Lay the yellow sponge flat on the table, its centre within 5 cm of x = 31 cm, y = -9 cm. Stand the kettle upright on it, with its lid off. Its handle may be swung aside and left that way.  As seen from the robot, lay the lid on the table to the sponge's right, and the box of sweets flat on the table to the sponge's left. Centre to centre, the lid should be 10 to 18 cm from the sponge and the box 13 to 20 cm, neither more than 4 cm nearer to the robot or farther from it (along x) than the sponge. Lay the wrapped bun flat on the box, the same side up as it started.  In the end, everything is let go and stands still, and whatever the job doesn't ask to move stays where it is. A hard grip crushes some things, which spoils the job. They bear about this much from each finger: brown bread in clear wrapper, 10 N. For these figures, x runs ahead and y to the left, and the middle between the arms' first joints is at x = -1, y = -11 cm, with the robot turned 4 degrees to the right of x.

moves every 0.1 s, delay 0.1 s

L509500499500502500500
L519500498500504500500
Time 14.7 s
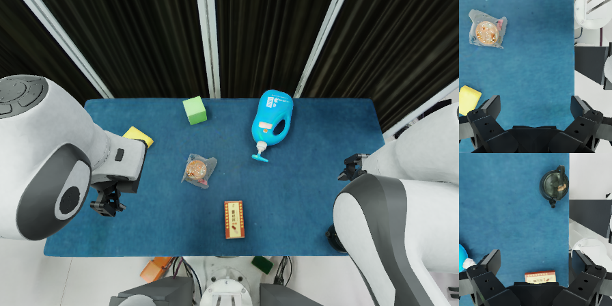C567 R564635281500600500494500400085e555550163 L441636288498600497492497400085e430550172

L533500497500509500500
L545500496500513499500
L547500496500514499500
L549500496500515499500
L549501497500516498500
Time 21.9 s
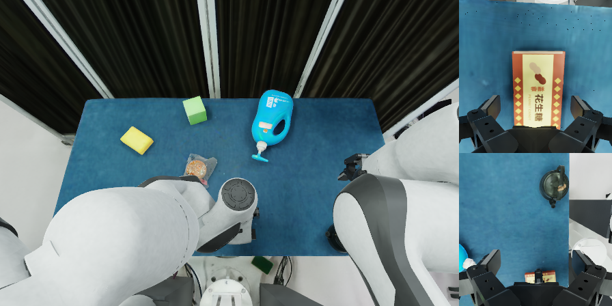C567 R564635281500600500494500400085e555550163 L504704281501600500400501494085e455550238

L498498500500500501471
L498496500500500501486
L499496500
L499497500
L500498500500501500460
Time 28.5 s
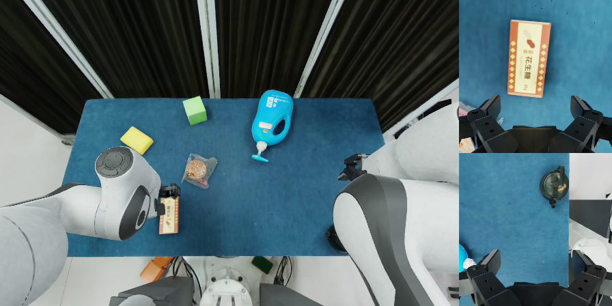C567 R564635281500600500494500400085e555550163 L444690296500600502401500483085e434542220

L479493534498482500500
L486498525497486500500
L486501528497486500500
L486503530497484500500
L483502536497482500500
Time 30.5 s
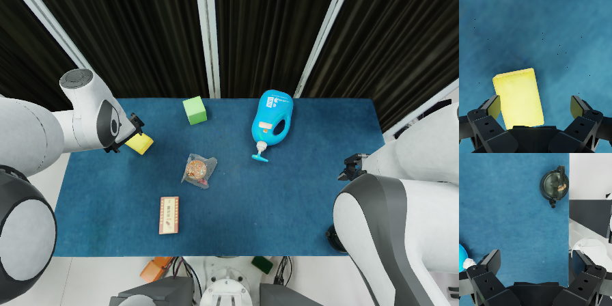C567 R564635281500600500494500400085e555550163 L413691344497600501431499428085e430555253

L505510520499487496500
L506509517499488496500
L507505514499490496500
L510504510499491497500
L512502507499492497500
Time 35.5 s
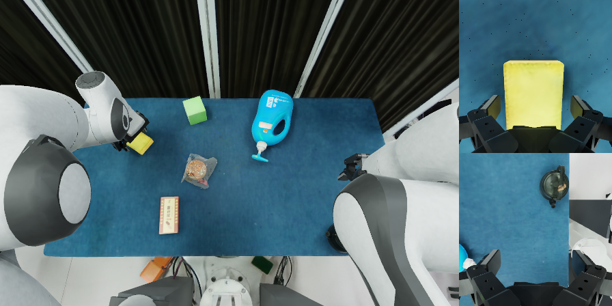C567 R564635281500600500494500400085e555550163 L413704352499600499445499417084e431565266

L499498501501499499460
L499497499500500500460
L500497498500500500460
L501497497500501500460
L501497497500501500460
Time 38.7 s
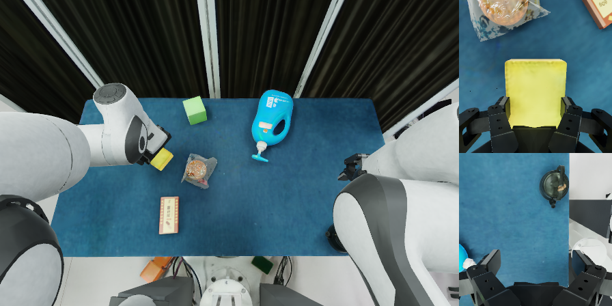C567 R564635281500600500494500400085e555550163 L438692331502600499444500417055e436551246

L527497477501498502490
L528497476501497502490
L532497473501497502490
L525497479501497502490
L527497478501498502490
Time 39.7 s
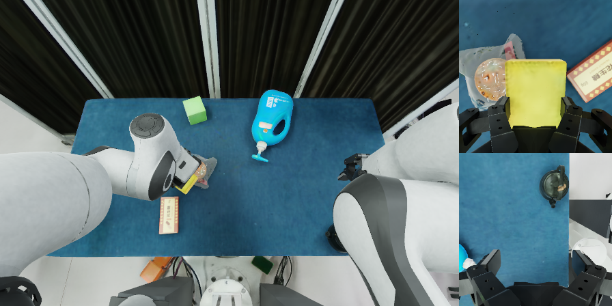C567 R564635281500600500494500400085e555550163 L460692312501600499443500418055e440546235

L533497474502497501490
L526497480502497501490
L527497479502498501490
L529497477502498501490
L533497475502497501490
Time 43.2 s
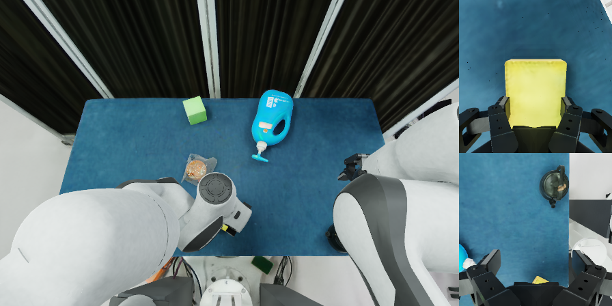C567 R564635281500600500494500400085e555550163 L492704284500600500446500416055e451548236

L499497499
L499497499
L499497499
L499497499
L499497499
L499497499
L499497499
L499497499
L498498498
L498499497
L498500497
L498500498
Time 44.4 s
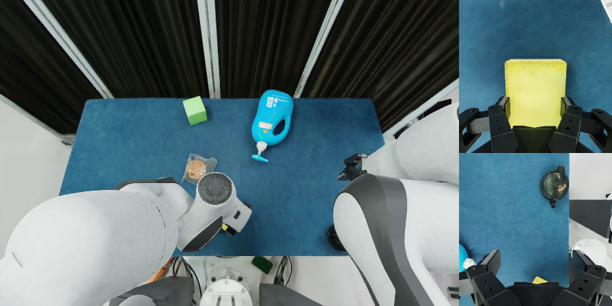C567 R564635281500600500494500400085e555550163 L492703284500600501446501416055e451548235

hold
hold
hold
hold
L500500500499501500531
L500500500499501500531
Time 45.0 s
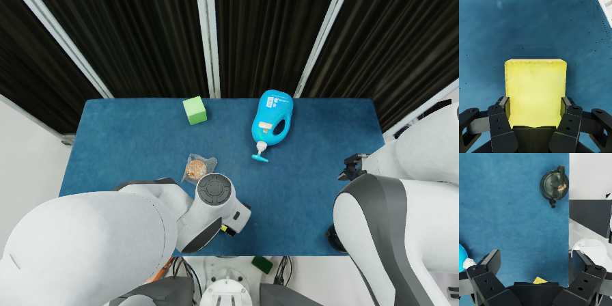C567 R564635281500600500494500400085e555550163 L492703284500600501446500416055e451548235

L500500500499501500531
L500500500499501500524
L500489501499500500511
L500479501
L496465509
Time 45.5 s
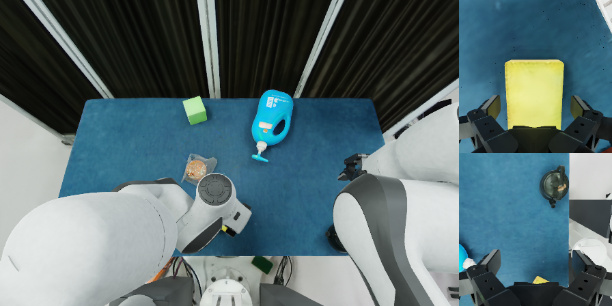C567 R564635281500600500494500400085e555550163 L492702283499600500445499416085e450547233

L492454516
L486457527
L481464534
L480475536
L478488539
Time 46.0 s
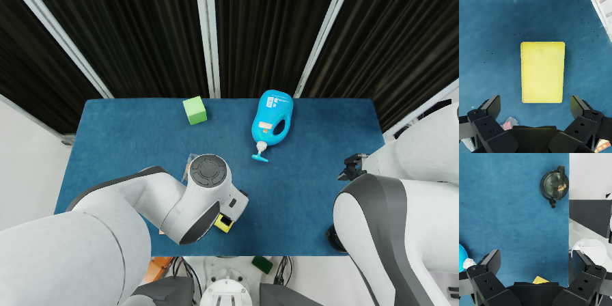C567 R564635281500600500494500400085e555550163 L487688290499600501445500416085e443543223

L478497542
L478501544
L484505536
L484511538
L484515540
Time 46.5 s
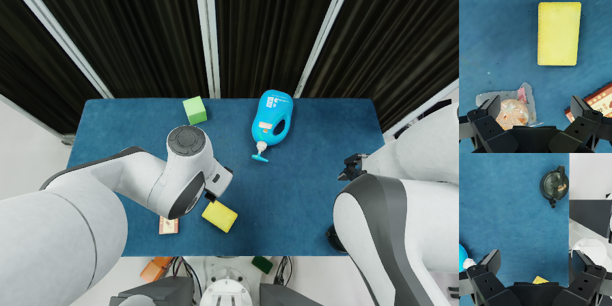C567 R564635281500600500494500400085e555550163 L479683303499600502446501416085e441543224

L482517544
L484517539
L486521535
L489524530
L491525527
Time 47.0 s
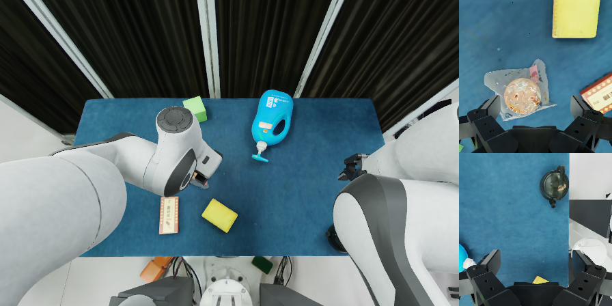C567 R564635281500600500494500400085e555550163 L472685315500600501446501416085e442546233

L492525525
L494522522
L497521518
L499521515
L500521513
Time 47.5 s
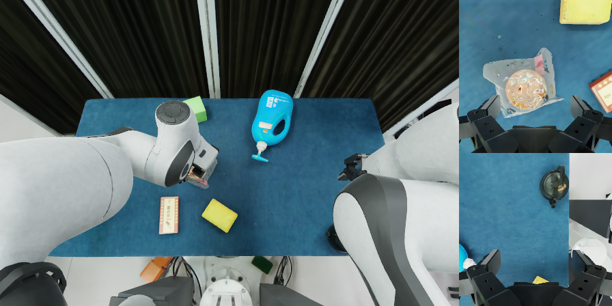C567 R564635281500600500494500400085e555550163 L470690319499600499446499416085e443548240

L500521512
L499521512
L499521512
L499518512
L499515512
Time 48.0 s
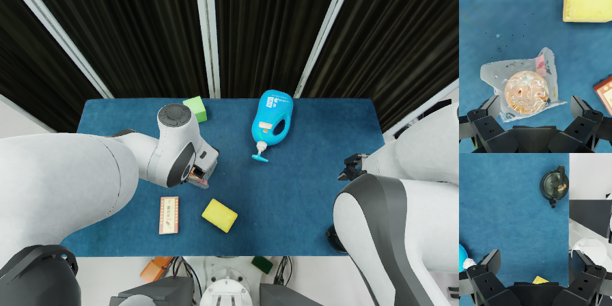C567 R564635281500600500494500400085e555550163 L470694320499600499446499416085e444550242

L499513511
L499511511
L499510509
L500508506
L501505503
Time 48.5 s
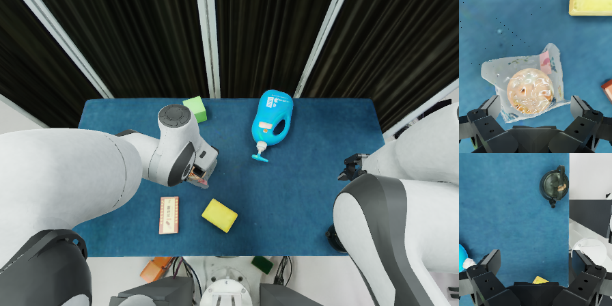C567 R564635281500600500494500400085e555550163 L469696322499600500446499416085e444551245

L501501501
L501498500
L501497499
L501497498
L501497498
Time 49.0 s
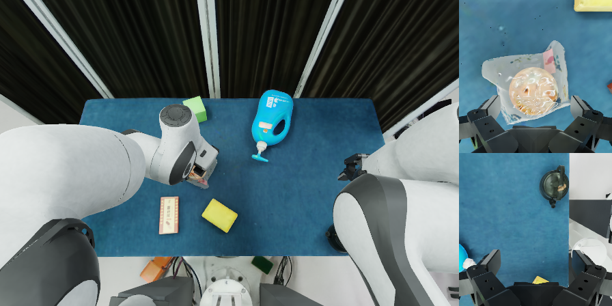C567 R564635281500600500494500400085e555550163 L470698323500600500445499416085e445552247

L501497498
L501497498
L501497497
L501497498
L501497497
L500497497
L500498497
L500499496
L500500496
L500500496
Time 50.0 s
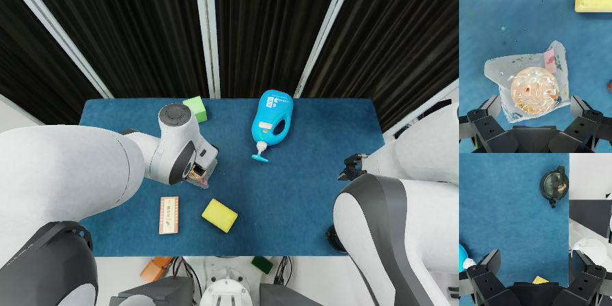C567 R564635281500600500494500400085e555550163 L470697323500600500445500416085e445552247

L500500498
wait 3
L501505501
L501509502
L502512503
L502515504
L503517505
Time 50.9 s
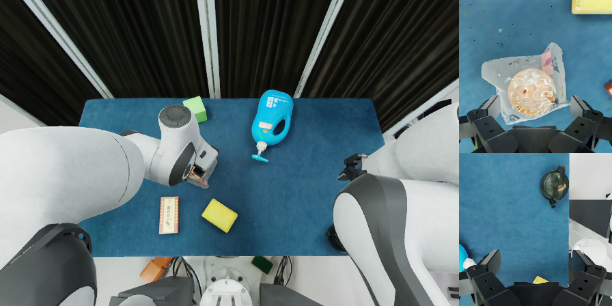C567 R564635281500600500494500400085e555550163 L470697322500600500445500416085e445552246

L503519506
L504519508
L504516508
L503514508
L503511509
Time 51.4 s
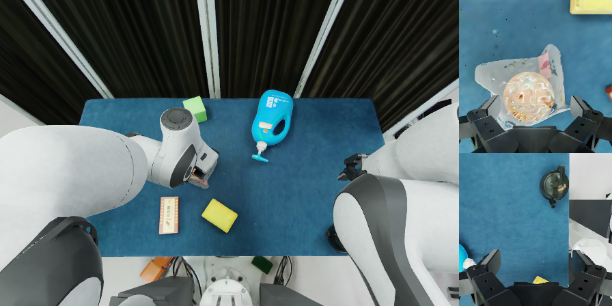C567 R564635281500600500494500400085e555550163 L470700321499600498445498416085e445553248

L503510509
L503509509
L503509509
L503509509
L503509508
L502508507501500500475
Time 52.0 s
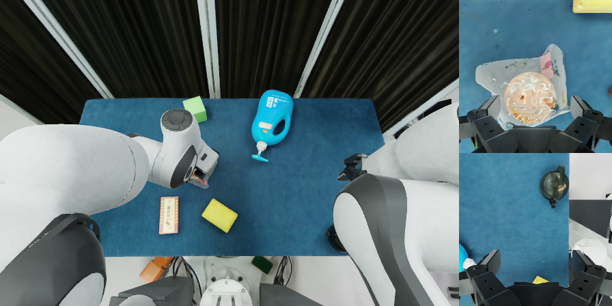C567 R564635281500600500494500400085e555550163 L470701322500600499445499416085e446553249

L502505505501500500475
L501502503500500500475
L500499501500500500491
L500497500
L499498499
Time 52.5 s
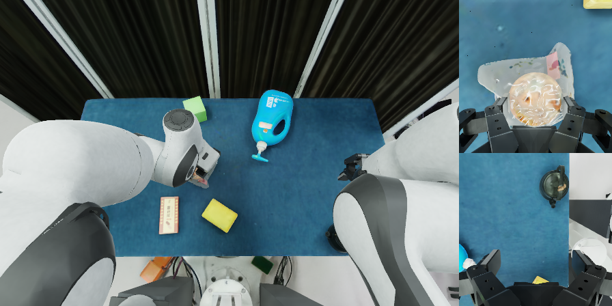C567 R564635281500600500494500400085e555550163 L471703324500600500445500416060e447555251

L499498498
L499498498
L499498498
L499498498
L499498498
L499498498
L499498498
L499498498
L499498498
L499498498
L499498498
L499498498
L499498499
L499498499
L499498499
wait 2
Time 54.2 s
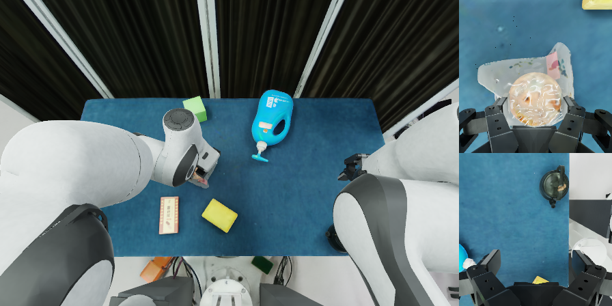C567 R564635281500600500494500400085e555550163 L471703323500600500445500416059e446554251

hold
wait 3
L500494501
L500488501
L500477500
L500469500
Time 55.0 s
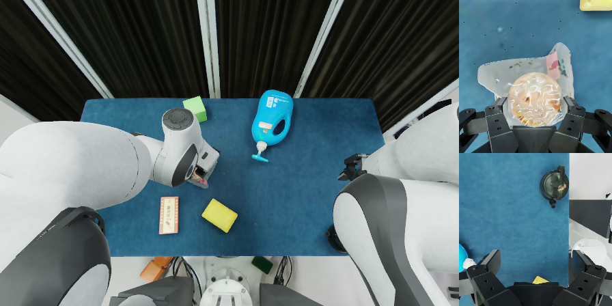C567 R564635281500600500494500400085e555550163 L471701323500600500445500416059e446554249

L500468500
L500471500
L500482499
L500492498
L500500498
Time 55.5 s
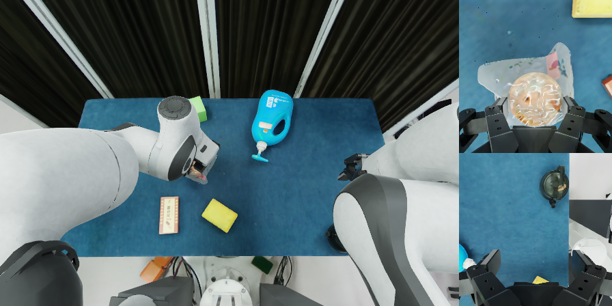C567 R564635281500600500494500400085e555550163 L471691324500600500445500416059e444550243

L500503498
L500503500
L501502502
L501501503
L501501503
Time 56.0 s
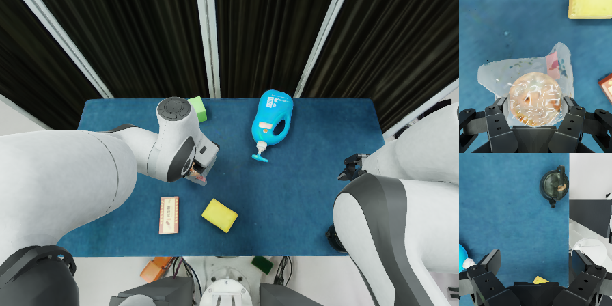C567 R564635281500600500494500400085e555550163 L470691323500600500445500416059e443549242

L501501503
L501501503
L501501503
L501501503
L501501503
L501501503
L501501502
L501502502
L501502501
L501502501
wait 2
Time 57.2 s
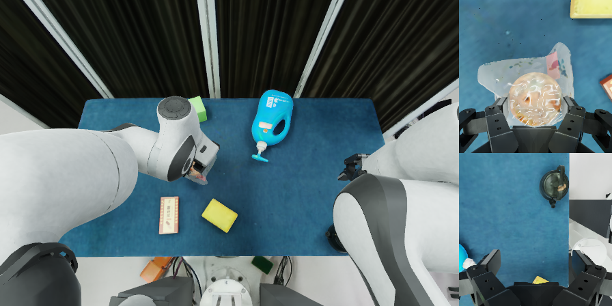C567 R564635281500600500494500400085e555550163 L470691323500600500445500416059e444550242

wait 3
L496498492
L493496484
L486496471
L480495459
L479492457
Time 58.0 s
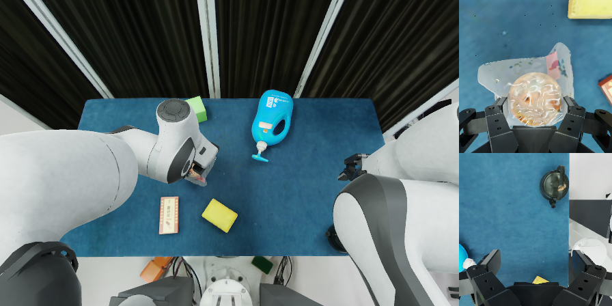C567 R564635281500600500494500400085e555550163 L469692321500600499446499416059e443549242

L476490452
L476488449
L477489452
L476490450
L475492449
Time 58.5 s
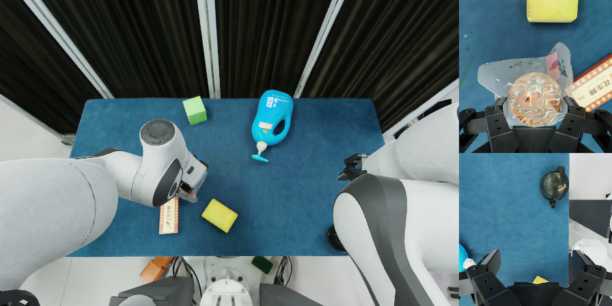C567 R564635281500600500494500400085e555550163 L462692307500600499446499416059e440546233

L477493453
L477496454
L479498458
L481499462
L483500467
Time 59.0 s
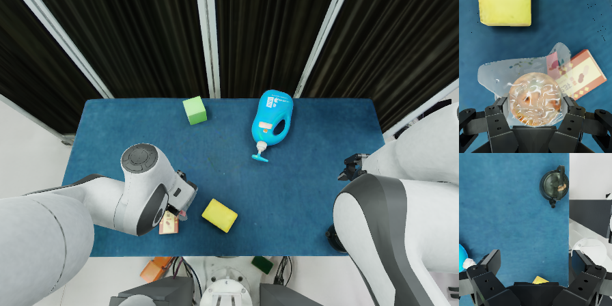C567 R564635281500600500494500400085e555550163 L455693294500600499446499416059e437543223

L486502473
L489503478
L491504482
L492504485
L493502488
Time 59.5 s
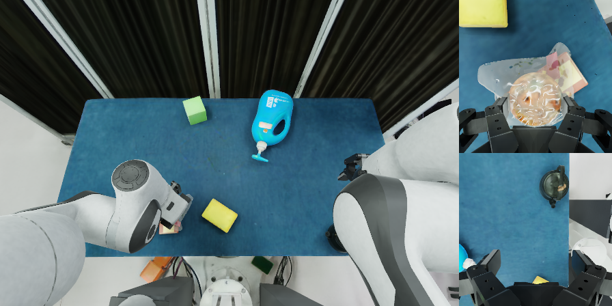C567 R564635281500600500494500400085e555550163 L452695287500600499446499416059e436542221

L494504490
L494506492
L495508493
L495509493
L495508493
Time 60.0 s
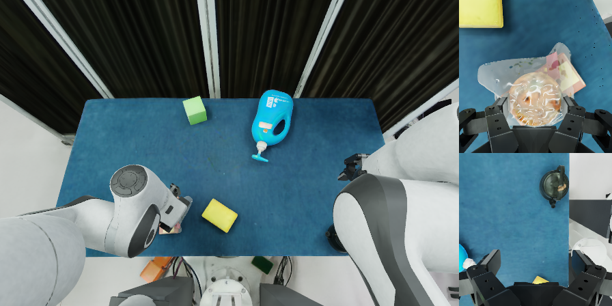C567 R564635281500600500494500400085e555550163 L451696286500600501446500416059e436542221

L495507494
L495505494
L495504494
L495503495
L495503495
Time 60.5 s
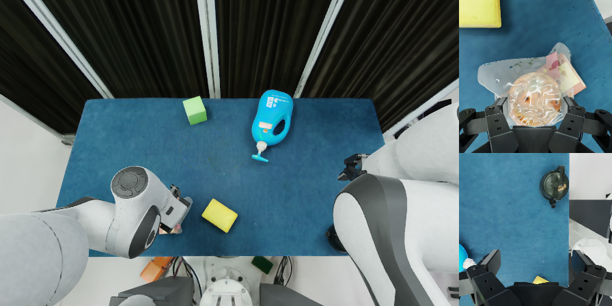C567 R564635281500600500494500400085e555550163 L451698286500600500446500416059e436543222

L496503495
L498502496
L500501497
hold
hold
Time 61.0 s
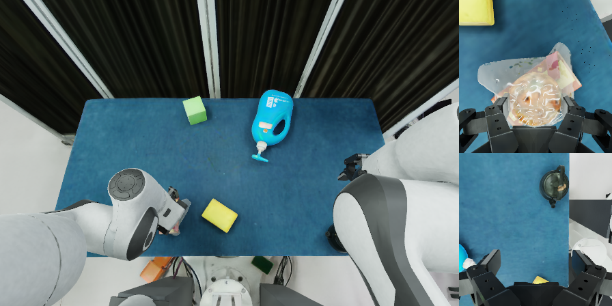C567 R564635281500600500494500400085e555550163 L449698284500600500445500416059e436543223

hold
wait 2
R509500495500500500461 L501499500500500500525
R517500490500501500461 L501499500500500500525
R530501482500501500461 L500493500500500500525
R540501476500501499476 L500487500500500500512
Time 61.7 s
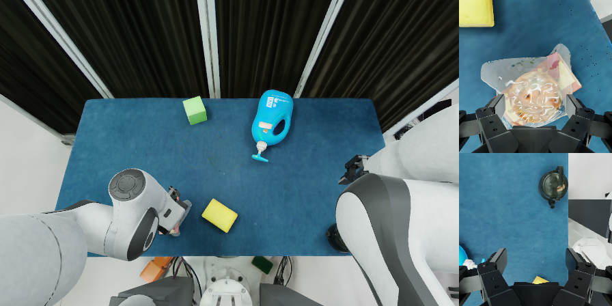C567 R565636281499600499493499400064e555550163 L450698284500600500445500416079e436543222

R541501473501501499489 L500483500
R541505472 L498470500
R539510471 L495459499
R534512474502500499500 L494456499
R529521477 L486452499
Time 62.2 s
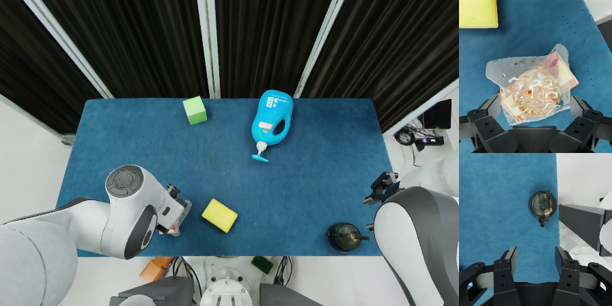C567 R580638272499600498491498400046e554552159 L450693285500600499445500416085e434542216

R527529481503501498500 L478451498
R521528486503501498500 L476458496
R516534489503501498500 L468462496
R513538492503500498500 L462466495
R511541495 L459469494
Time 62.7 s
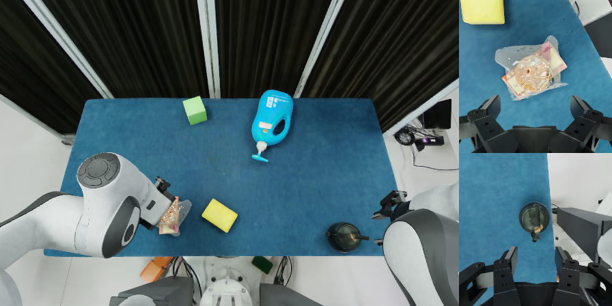C567 R587648266499600498488498401046e552553157 L444680286501600500445501417085e429542197

R509543496501500499500 L459473494
R508541498 L463477495
R508536500 L468480496
R509531502499500498500 L473484496
R509526502 L477486496
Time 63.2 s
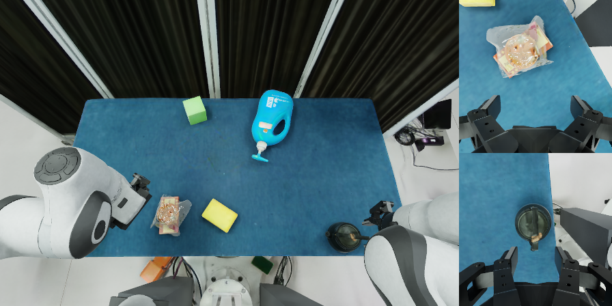C567 R587662264499600500488500401046e552552160 L433673285502600501445502416085e428545187

R509519502 L481488495
R508516502 L483489495
R508514502 L484489495
R508514502 L484489495
R508515501 L484489495
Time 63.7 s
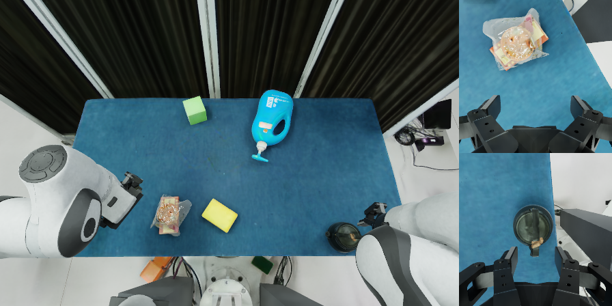C567 R587667265499600500488500401046e554549165 L429671286502600501445502417085e428545185

R508515501500501499500 L483489495
R508514501 L484489495
R508511501 L486490495
R508508501 L489490495
R508506501 L491491495
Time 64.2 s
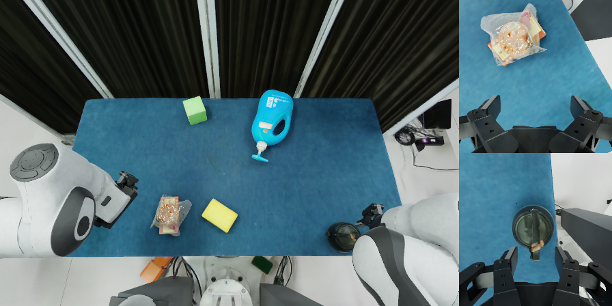C567 R588671265499600500487500401046e555548168 L426670286502600501445502416085e428545185

R508505501 L491492495
R506505501 L491492494
R504504500 L491492494
R502502500 L493492496
L496494497
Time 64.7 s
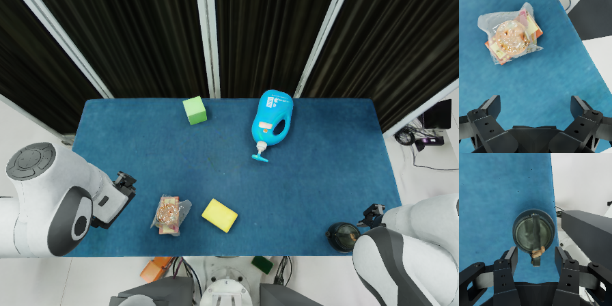C567 R589672265500600500487500401046e555547170 L425669285501600500445500416085e428546184

L498497499
R500498501
R500498501 L501502499
R500498501 L501503499
R500498501 L501503499
